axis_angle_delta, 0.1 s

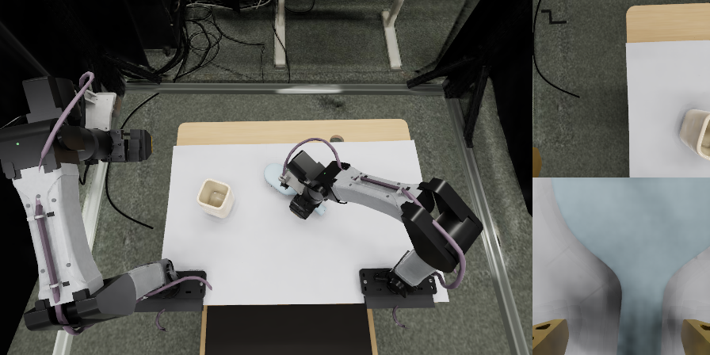R 233 -74 30, 11 14 -98, 79 -62 0, 62. L 275 352 323, 47 -1 -88, -2 -100 0, 94. Camera -37 34 900, 37 1 -93, -1 -100 -1

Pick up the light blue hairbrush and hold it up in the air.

right position: 0.3 -0.3 -0.9; rotation: -0.26 0.23 -0.94 1.1; gripper: 6.2
left position: 0.0 0.0 0.0
